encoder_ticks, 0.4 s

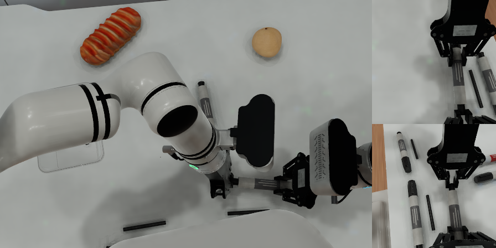R joints 20 71 39 96 -97 39 -50, 248 -163 49, 10 49 -87, 98 -21 -1, 19. L joints -77 -110 151 61 -87 -53 36, 268 -71 49, -6 -28 -96, -98 21 0, 12. Camera 97 22 774, 36 -4 -93, -11 -99 0
2279,2856,2492,3145,942,2492,1474,19,1173,797,3769,2739,1060,1445,2457,12

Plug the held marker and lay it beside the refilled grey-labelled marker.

2280,2857,2493,3147,942,2493,1476,0,1153,774,3760,2716,1060,1446,2449,0
